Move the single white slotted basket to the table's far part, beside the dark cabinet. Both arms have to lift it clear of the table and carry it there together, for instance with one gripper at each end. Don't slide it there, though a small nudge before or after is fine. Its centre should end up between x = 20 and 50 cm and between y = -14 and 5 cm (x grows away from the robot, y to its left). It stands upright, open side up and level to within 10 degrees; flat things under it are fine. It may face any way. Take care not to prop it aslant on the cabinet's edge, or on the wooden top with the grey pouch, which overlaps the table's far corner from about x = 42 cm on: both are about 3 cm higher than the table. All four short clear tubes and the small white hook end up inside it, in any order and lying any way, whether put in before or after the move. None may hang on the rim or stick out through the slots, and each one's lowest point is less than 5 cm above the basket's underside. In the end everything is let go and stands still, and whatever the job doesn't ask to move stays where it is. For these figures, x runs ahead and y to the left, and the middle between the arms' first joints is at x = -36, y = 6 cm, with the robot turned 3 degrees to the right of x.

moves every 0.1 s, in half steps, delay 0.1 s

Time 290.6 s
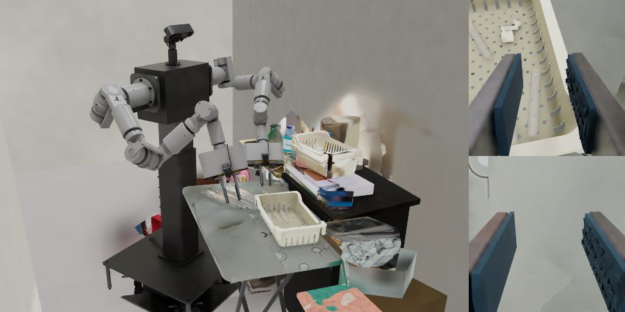C520 R502676605525587458404517478034e429644622 L535681654504555417400500495024e541594773

done
